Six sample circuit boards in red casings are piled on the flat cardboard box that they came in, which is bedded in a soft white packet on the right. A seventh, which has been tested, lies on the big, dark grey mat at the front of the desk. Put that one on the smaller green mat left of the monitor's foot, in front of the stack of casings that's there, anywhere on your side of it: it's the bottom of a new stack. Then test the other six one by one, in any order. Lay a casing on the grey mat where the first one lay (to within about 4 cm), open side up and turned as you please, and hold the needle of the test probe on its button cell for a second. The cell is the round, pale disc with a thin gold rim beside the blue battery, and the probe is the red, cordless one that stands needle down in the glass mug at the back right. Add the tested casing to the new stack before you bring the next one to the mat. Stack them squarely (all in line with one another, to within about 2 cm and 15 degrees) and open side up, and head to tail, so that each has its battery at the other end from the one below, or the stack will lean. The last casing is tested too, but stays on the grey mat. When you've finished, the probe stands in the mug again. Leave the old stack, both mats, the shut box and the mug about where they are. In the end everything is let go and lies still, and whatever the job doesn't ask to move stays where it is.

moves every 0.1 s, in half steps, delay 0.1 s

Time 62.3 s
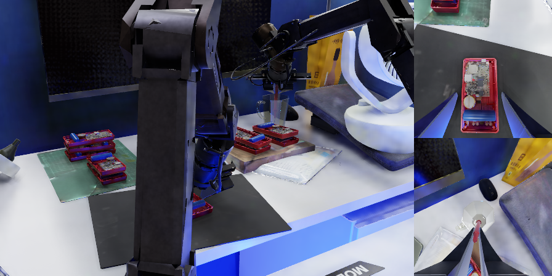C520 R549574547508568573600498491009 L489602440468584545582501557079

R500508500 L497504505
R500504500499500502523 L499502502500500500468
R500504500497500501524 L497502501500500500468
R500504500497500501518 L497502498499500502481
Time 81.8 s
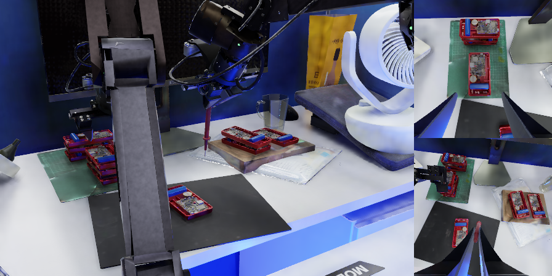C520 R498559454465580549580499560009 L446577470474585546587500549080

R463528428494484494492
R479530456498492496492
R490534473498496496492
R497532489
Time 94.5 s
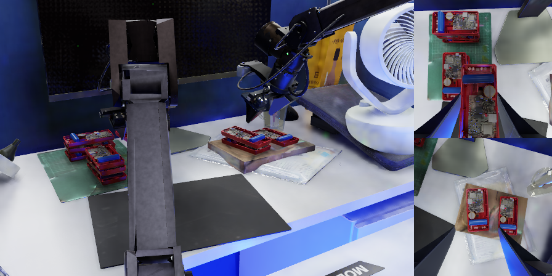C520 R532576496467588535573500569081 L459580480476589540587502550060

hold
hold
hold
L482504499
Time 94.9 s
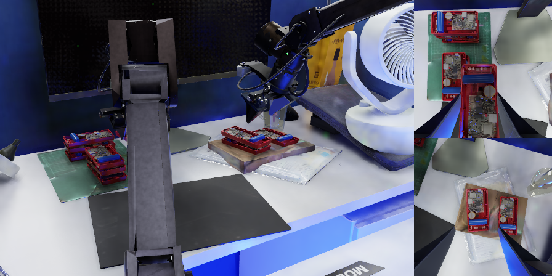C520 R532576496467588535572499569081 L459580480477589540587501549060

L463508500
R492518507502498504500 L438510499500498500490
R483538513503494506500 L427512502
R475556523506492510500 L432512502499498502490
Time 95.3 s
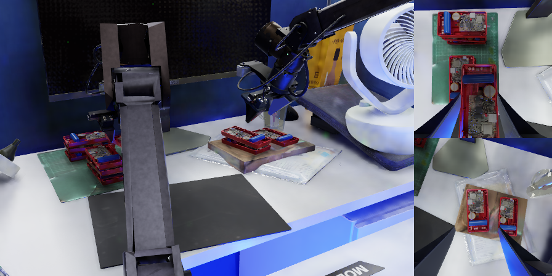C520 R531577497465586536571500570081 L449582479476589539587501550060

R471566527506492510500 L442512501
R473556526505494507500 L465518501
R476544521504496505500 L483520502
R480532514 L494520503
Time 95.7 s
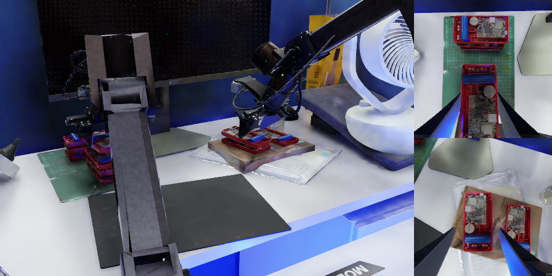C520 R526588501460584537569500573081 L440586479476589538586502551060

R486528513 L500520504
R492518507 L501512503
R495508504 L501504503
R496504502501500503466 L501504503502500501522
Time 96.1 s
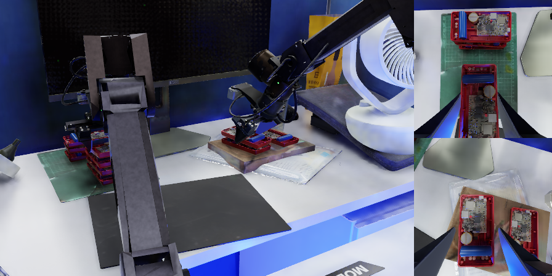C520 R525591502460584537569500573081 L440588479476589538586502550060

R496504502501500503466 L502504501502500501521
R499504502499500502479 L502502501502500501515
R500506500500500500487 L502496501
R500506500500500500487 L501492503
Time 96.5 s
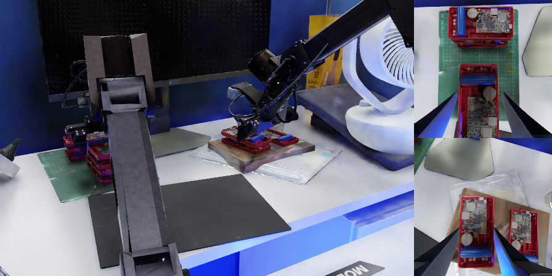C520 R525591502459583537568501573060 L440590479476589538586502550080

R500506500500500500488 L502490501
R500506500 L502490501
R500506500 L502490501
R499506502 L502490501
R500486500 L507470492
R500464500 L513450482
R486460476498502499490 L512434470
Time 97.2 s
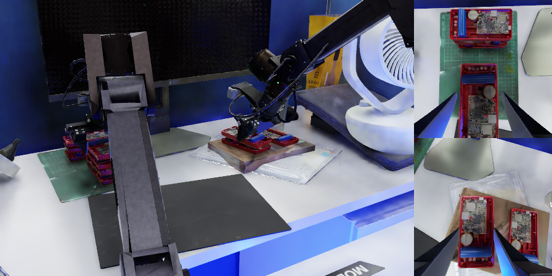C520 R525589502460584537568500573060 L440585478476589539586502550080

R470460453500504500490 L510434462
R452484415498508499490 L501448462
R443502398497514498490 L495462465
R442512393497516498490 L491476472
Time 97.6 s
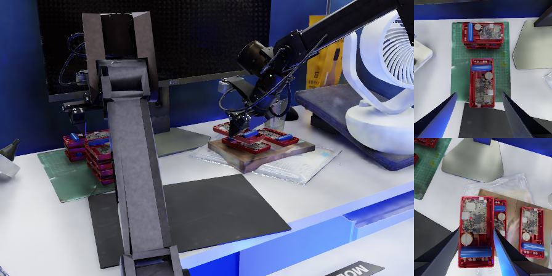C520 R516585488462585537570500572060 L441574473475588540586502550080

R444518394497518498490 L492482477
R445524399498518496490 L499492486
R443528398498518496490 L502498492
R445528399498518496490 L502500497
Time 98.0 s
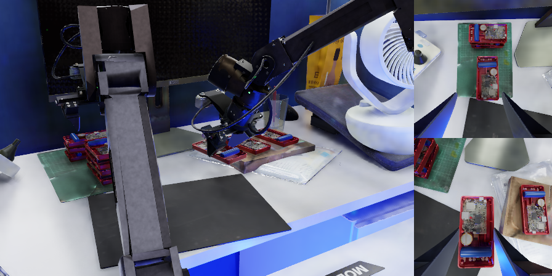C520 R504589466466586538574500567060 L440572470475588539586502551080

R445528399499520497490 L502500497
R449528404499518497490
R452526410500518496490
R467528437500516496490
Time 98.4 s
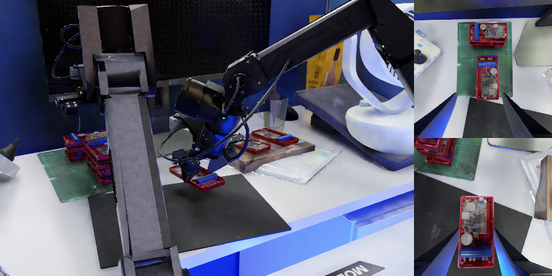C520 R492594446470587539579499561060 L440572470475589539586502551080

R482530460502512497490
R493532480502510497490
R498532496504508498490
R500528504503506499490
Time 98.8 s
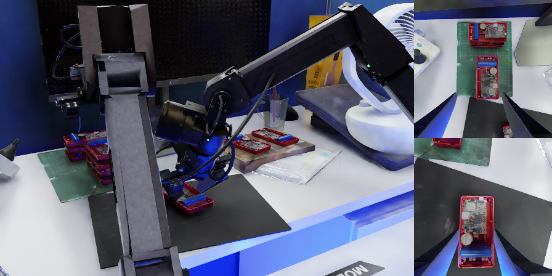C520 R490600439474588539582498558060 L440572470475589539586502550080

R500524504
R500516504
R500510504
R501508505
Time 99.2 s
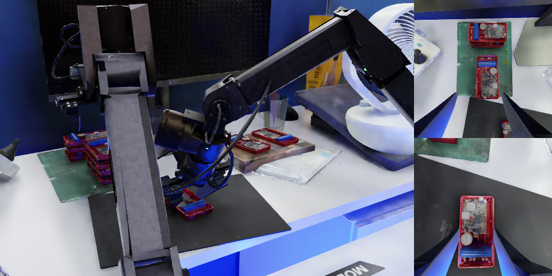C520 R489602439474588540582498557060 L440571470475589539586502550080

R502508504
R502508504
R502508504
R502508504
R502508504
R502508504
R502508504
R502508504
R502508504
R502508504
R502508501
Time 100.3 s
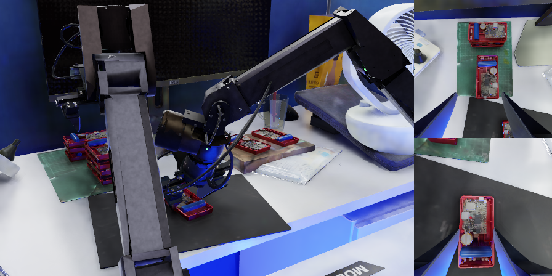C520 R489602439474587541582498557060 L440572470475589539586502550080

R502506501
R502506501
R502506501
R503506499
R501506498
R501506498
R502506501
R502506501
R502506501
R503506499501500498521
R501506498501500498521
R502502501501500498514
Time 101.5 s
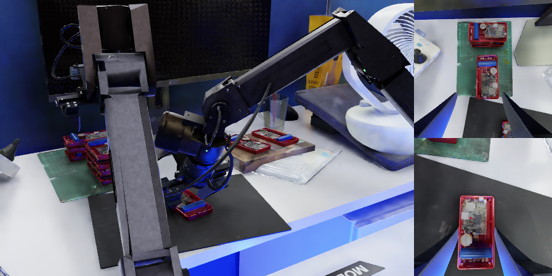C520 R490602440475587542583496556077 L440572470475589539586502550080

R495502497
R496502495
R496502495
R495502497
R500480493
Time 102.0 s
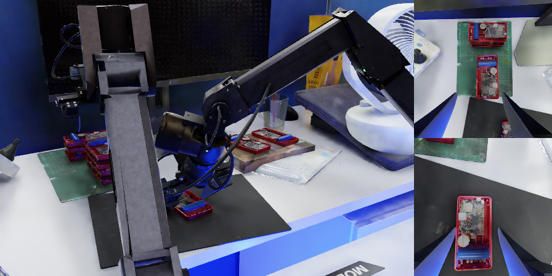C520 R490602440475587542583496556078 L440572470475589539586502550080

R503458488
R519436504499504502500
R529416521502508504500
R548424565507514504494
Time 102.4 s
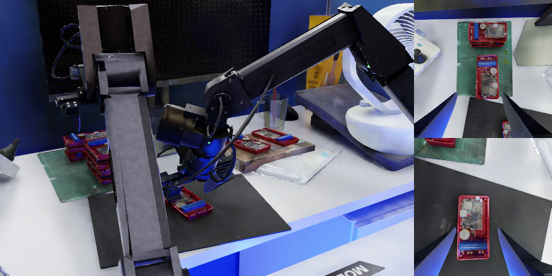C520 R492594440475587542583498555079 L440572470475589539586502550080

R565442600512522503494
R574450621515526502492
R568448618516524505495
R567446612515522506492
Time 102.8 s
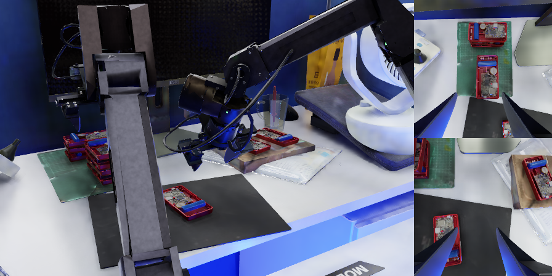C520 R505587461482584551591495541070 L440572470475589539586502550080

R565446611513520505494
R567446612514522504492
R567448612516522505494
R570448612516522505491
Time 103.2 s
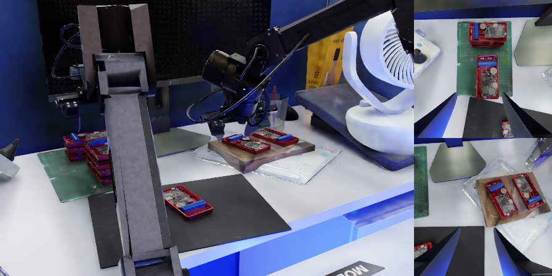C520 R518579482488580559596495526060 L440572470475589539586502550080

R567448612514522504493
R569448613514522504490
R567446612516522505493
R567444612517522503490
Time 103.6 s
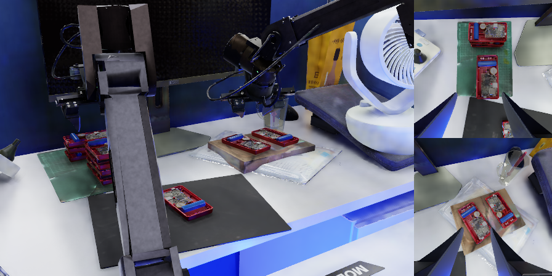C520 R531573504496576565599496511048 L440572470475589539586502550080

R567442612517522503493
R566448610515522502490
R565458607512520503493
R550476589511516502494
